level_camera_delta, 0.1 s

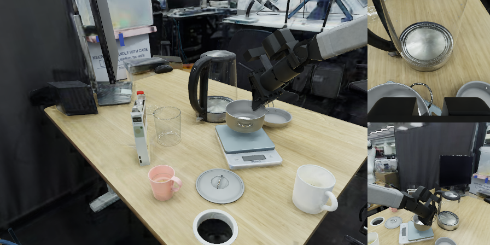R 216 348 687, -38 71 60, 84 0 54, 5. Camera 443, -2 50 87, 100 4 0

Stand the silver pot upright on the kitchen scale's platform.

R496526490497498498495
